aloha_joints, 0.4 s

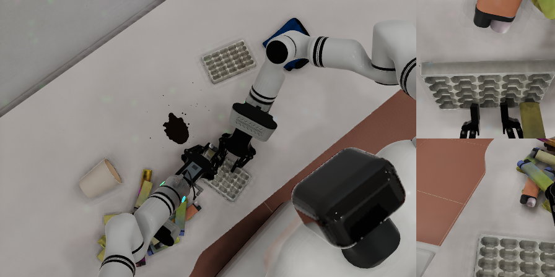R joints 39 106 -125 -47 95 64 -102, 262 -33 22, -16 63 -76, 97 25 0, 26. L joints -41 -94 166 61 3 24 -229, 303 -14 69, 13 -80 -59, 99 15 2, 22. Camera 117 178 1203, 18 -18 -97, -70 -71 0
[-0.721, -1.641, 2.905, 1.068, 0.057, 0.425, -3.995, 0.35, 0.673, 1.859, -2.186, -0.812, 1.659, 1.124, -1.780, 0.42]

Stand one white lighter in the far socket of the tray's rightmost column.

[-0.685, -1.673, 2.838, 1.035, 0.210, 0.444, -4.083, 0.00, 0.671, 1.858, -2.189, -0.811, 1.655, 1.122, -1.778, 0.43]
